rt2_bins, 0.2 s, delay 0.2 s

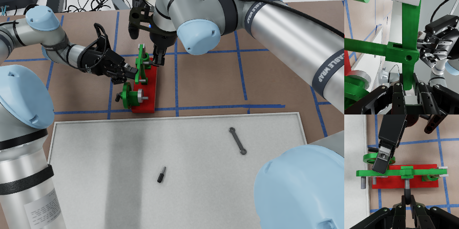R 644 57 154, 1 25 -97, 100 -7 0, 12. L 601 125 155, -38 -92 7, 20 -1 98, 20. Camera 176 -4 792, 41 2 -91, -2 -100 -4

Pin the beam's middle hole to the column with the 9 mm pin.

0 128 128 128 129 129 128 255 128 128 128 128 128 128 254
